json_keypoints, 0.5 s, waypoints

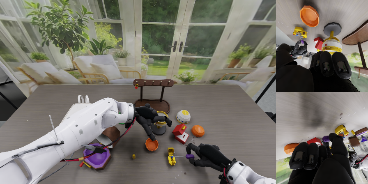R 363 -230 46, 1 74 -67, -100 2 0, 14, tips -12 -138 204, -2 -152 194, -10 -118 108, 4 -115 107, 15 -113 96. L 446 -91 116, -50 -42 -76, 61 -79 4, 76, tips -49 113 199, -30 201 196, -8 128 111, 4 125 96, 20 119 86. Camera 167 -8 616, 73 1 -68, 2 -100 0
{"right": {"points": [361.9, -319.5, 126.1, 380.3, -230.5, 45.8, 346.4, -229.9, 45.9], "thumb": [-12.0, -137.9, 203.5], "index": [-2.3, -152.4, 194.0], "middle": [-9.7, -117.7, 108.2], "ring": [4.2, -115.5, 106.5], "little": [15.1, -112.8, 96.3]}, "left": {"points": [505.5, -39.8, 206.6, 475.2, -128.9, 118.0, 416.4, -52.7, 113.8], "thumb": [-49.3, 113.1, 199.4], "index": [-30.1, 200.7, 196.1], "middle": [-8.0, 128.3, 110.9], "ring": [4.4, 124.9, 96.4], "little": [20.3, 118.7, 86.2]}}

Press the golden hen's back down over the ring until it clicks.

{"right": {"points": [362.0, -319.6, 126.2, 373.4, -230.5, 46.0, 353.4, -230.1, 46.0], "thumb": [-12.4, -138.6, 203.3], "index": [-2.5, -152.8, 194.2]}, "left": {"points": [406.1, -128.6, 180.4, 391.6, -183.2, 63.6, 367.8, -87.5, 63.4], "thumb": [-48.8, 113.4, 199.5], "index": [-29.7, 200.2, 196.2]}}
